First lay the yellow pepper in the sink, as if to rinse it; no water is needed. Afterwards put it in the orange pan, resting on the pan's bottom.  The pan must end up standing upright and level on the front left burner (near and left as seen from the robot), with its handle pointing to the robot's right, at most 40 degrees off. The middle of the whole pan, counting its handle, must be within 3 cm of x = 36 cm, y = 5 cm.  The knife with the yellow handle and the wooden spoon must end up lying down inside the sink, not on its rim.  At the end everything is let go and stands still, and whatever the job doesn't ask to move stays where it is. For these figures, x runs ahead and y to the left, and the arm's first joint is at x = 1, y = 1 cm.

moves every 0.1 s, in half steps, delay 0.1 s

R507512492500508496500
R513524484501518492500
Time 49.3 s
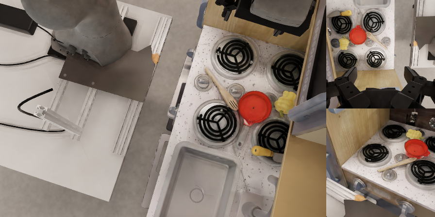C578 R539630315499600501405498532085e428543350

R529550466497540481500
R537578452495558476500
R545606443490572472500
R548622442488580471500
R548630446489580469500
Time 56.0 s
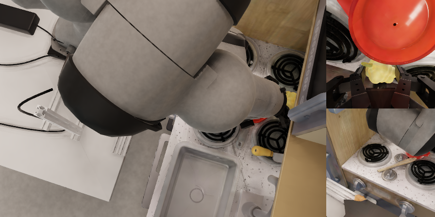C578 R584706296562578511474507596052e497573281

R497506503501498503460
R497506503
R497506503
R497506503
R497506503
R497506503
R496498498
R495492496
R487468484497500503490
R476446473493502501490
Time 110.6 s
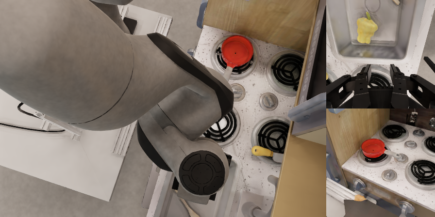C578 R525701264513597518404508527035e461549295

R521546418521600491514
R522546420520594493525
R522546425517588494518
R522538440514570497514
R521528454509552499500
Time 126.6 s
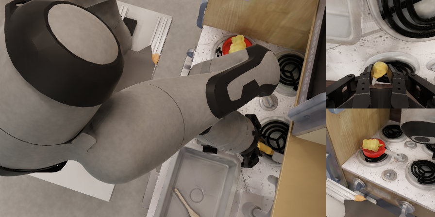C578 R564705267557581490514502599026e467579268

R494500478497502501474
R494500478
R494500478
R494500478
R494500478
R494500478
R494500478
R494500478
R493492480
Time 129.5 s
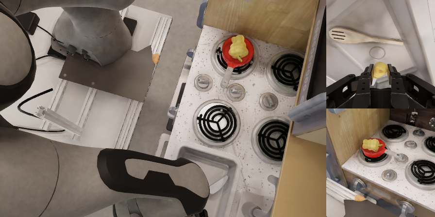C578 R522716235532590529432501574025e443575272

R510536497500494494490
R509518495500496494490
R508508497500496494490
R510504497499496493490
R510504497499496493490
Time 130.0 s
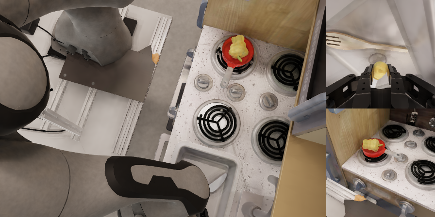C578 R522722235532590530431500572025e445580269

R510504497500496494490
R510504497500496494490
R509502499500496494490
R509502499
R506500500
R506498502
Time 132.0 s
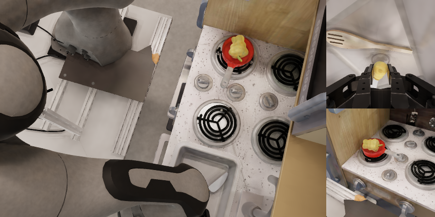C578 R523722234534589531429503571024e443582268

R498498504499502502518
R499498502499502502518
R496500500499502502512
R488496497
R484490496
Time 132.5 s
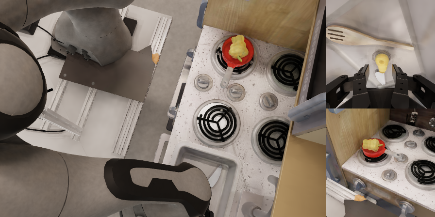C578 R525722235534589531429503571042e444582268

R481468492
R479444489
R475408488
R469380492
R467366497500496506540
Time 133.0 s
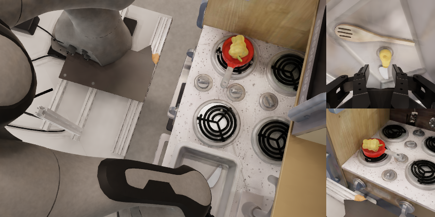C578 R525715233537588530431504573042e441578271

R466364503499494508540
R467394508499494508540
R469424511499494508531
R473460513500494506519e517452537
R478484512500494504507e516470524
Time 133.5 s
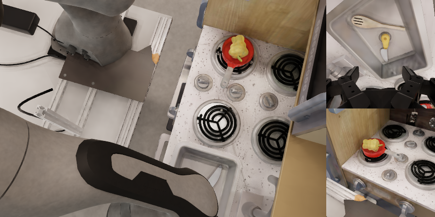C578 R523694231536588530432503573081e439565280

R481496510500494504500
R482498508498494504500
R481498503498494504500
R480498501498494504500
R481498499498494506500
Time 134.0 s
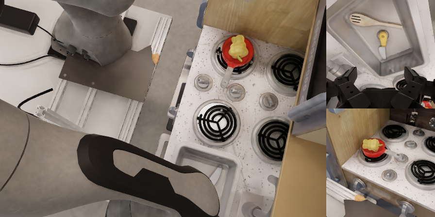C578 R523693233536588530431503573085e440563282

R486498498498496504500
R494498500
hold
R503502503
R504502502
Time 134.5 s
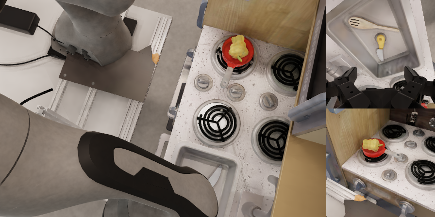C578 R520693232534589530430502571085e441562283

hold
hold
hold
hold
hold
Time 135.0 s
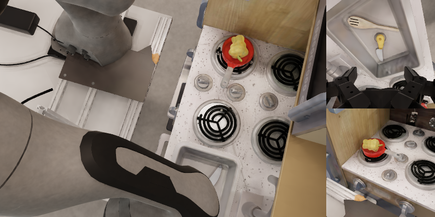C578 R520693233533589531430502571085e442561283

hold
hold
hold
hold
hold
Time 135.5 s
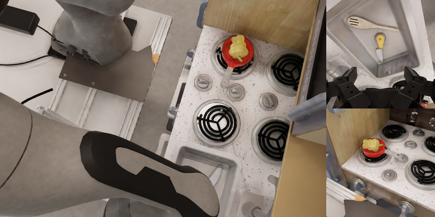C578 R520693233533589531430502571085e442561283

hold
hold
hold
hold
hold
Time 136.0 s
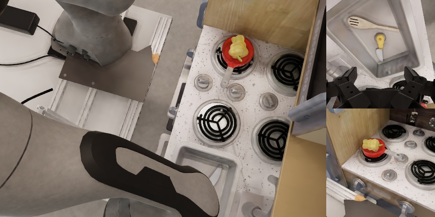C578 R520693233533589531430502571085e442561283

done
